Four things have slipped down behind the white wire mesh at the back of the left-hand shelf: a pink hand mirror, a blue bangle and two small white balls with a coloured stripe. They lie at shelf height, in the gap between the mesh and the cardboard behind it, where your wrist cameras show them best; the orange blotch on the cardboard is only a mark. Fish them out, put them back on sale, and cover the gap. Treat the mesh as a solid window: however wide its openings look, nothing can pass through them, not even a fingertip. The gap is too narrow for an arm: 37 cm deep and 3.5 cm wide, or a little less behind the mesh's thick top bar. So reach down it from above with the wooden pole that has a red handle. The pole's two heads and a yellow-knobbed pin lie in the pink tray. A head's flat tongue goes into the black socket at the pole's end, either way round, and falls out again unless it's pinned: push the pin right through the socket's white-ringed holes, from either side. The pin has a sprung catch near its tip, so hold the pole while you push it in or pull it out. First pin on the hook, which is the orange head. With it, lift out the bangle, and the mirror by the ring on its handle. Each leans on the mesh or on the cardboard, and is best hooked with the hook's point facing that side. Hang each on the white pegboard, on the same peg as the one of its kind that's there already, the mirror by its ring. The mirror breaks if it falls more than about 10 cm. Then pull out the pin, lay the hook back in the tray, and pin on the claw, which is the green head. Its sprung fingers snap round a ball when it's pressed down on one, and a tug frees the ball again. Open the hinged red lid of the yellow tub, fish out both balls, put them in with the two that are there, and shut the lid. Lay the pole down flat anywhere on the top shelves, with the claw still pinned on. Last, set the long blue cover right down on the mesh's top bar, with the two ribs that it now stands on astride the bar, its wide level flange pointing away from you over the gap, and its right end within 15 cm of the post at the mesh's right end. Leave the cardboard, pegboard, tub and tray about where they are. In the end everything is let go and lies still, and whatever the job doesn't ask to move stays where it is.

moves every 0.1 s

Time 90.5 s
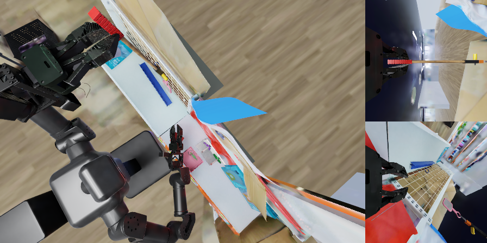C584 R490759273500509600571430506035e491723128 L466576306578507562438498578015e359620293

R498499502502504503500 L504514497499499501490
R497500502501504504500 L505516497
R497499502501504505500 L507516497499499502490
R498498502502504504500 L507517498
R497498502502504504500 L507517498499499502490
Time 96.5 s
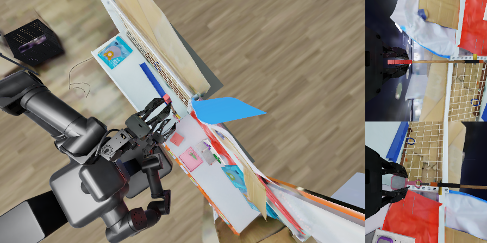C584 R486755280564507576577493436035e460750145 L489640284567526570428500569015e376615288

R495499504504508509500 L500503501
R497500503502504505500 L500503502
L500503502
L500503502
L500503502
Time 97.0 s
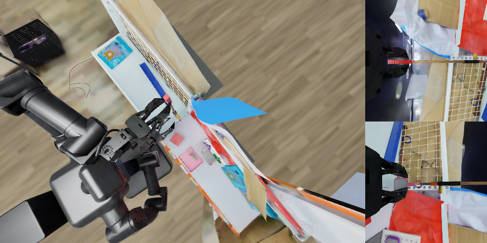C584 R485755281568509573574499432035e456751149 L489640284567526570428500569015e376615288

L500503502e500498497
L500502501e499498496
hold
hold
hold
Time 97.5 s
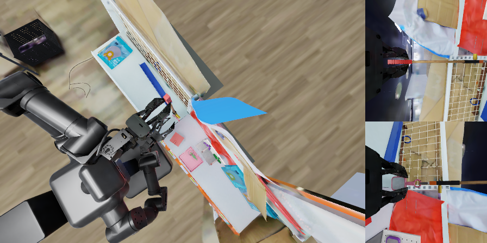C584 R485755281568509573573499432035e456751149 L489641284567526570428500569015e375615288

hold
hold
hold
hold
hold
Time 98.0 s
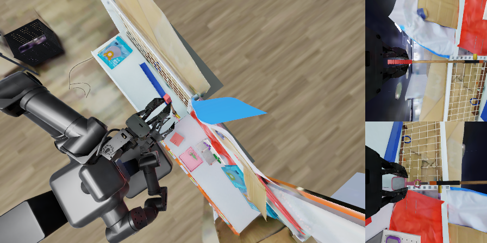C584 R485755281568509573573499432035e456751149 L489641284567526570428500569015e375614288

hold
hold
hold
hold
hold
